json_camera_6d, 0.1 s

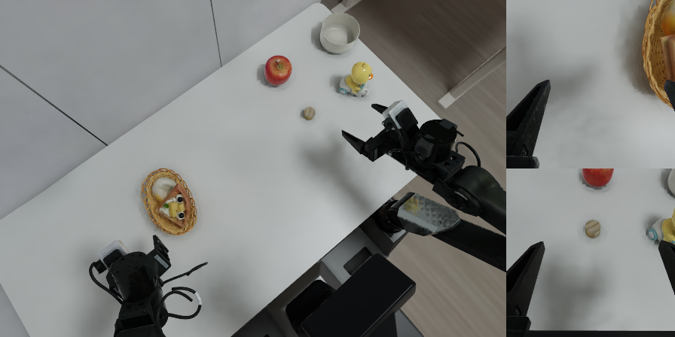R 244 -108 713, -57 -58 59, 77 -62 13, 92. L -251 184 685, -42 -31 85, 78 -61 17, 91. Camera 839, 0 -26 -97
{"right": {"position": [0.244, -0.108, 0.713], "rotation": [-0.291, -0.529, -0.797, 0.770, -0.624, 0.133], "gripper": 0.092}, "left": {"position": [-0.251, 0.184, 0.685], "rotation": [-0.467, -0.733, -0.494, 0.777, -0.607, 0.166], "gripper": 0.091}}

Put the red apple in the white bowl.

{"right": {"position": [0.224, -0.132, 0.722], "rotation": [-0.332, -0.579, -0.745, 0.769, -0.623, 0.142], "gripper": 0.092}, "left": {"position": [-0.266, 0.209, 0.678], "rotation": [-0.466, -0.720, -0.515, 0.767, -0.619, 0.171], "gripper": 0.091}}
